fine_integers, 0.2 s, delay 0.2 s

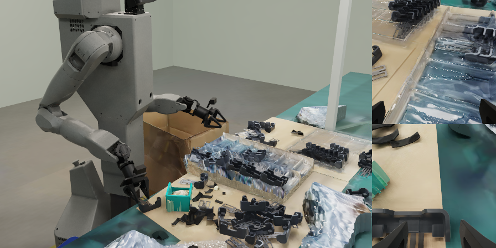R 292 -389 53, 64 -41 -65, -55 -84 -1, 49. L 443 253 173, 93 0 -38, -1 -100 -1, 89. Camera 957 -1721 909, -32 88 -34, 94 34 0
29200,-38913,5332,25508,-7619,11737,4891,44309,25330,17271,-26013,214,-17470,8935

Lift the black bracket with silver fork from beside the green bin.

30161,-39794,4163,25472,-7398,11782,4984,44309,25330,17270,-26013,214,-17469,8996
